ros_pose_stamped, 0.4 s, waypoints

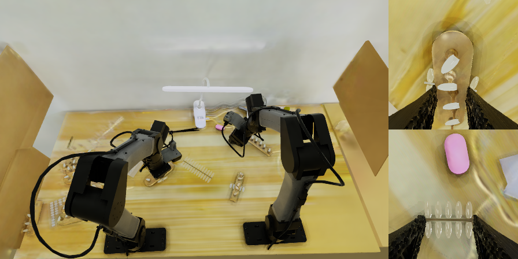R 378 -155 14, 24 32 -92, 80 -60 -1, 59. L 232 160 19, -1 0 -100, -80 -60 0, 35. Camera -104 35 828, 54 -2 -84, -5 -100 -1
right_pose: {position: {x: 0.3779, y: -0.1554, z: 0.0144}, orientation: {x: -0.876, y: -0.437, z: -0.181, w: 0.093}}
right_gripper: {position: 0.0591}
left_pose: {position: {x: 0.2316, y: 0.1603, z: 0.0191}, orientation: {x: 0.895, y: -0.446, z: -0.003, w: 0.001}}
left_gripper: {position: 0.0354}

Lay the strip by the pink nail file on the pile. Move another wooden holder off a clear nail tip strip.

right_pose: {position: {x: 0.3764, y: -0.1547, z: 0.0402}, orientation: {x: -0.877, y: -0.436, z: -0.175, w: 0.096}}
right_gripper: {position: 0.0479}
left_pose: {position: {x: 0.2318, y: 0.1602, z: 0.0254}, orientation: {x: 0.895, y: -0.446, z: -0.007, w: 0.003}}
left_gripper: {position: 0.0240}
